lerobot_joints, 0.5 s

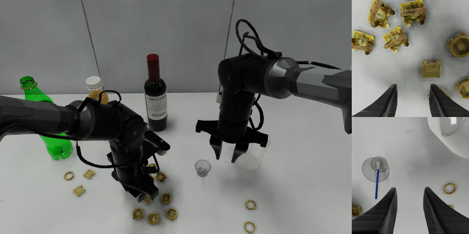R joints 27 116 -85 -1 67 43, 353 -141 101, -1 -1 -100, -31 -95 1, 27. L joints -40 118 -75 3 50 1, 297 66 36, 0 1 -100, -68 -73 -1, 34. Camera -8 -31 561, 72 1 -69, 1 -100 0
{"right_j1.pos": 27.1, "right_j2.pos": 116.0, "right_j3.pos": -85.0, "right_j4.pos": -0.9, "right_j5.pos": 66.7, "right_j6.pos": 43.2, "right_grip.pos": 26, "left_j1.pos": -39.8, "left_j2.pos": 118.3, "left_j3.pos": -75.0, "left_j4.pos": 2.9, "left_j5.pos": 50.2, "left_j6.pos": 1.2, "left_grip.pos": 33}

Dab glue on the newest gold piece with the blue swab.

{"right_j1.pos": 35.1, "right_j2.pos": 122.2, "right_j3.pos": -86.8, "right_j4.pos": -0.5, "right_j5.pos": 62.5, "right_j6.pos": 50.4, "right_grip.pos": 26, "left_j1.pos": -18.0, "left_j2.pos": 109.4, "left_j3.pos": -60.5, "left_j4.pos": 1.7, "left_j5.pos": 45.0, "left_j6.pos": 23.2, "left_grip.pos": 34}
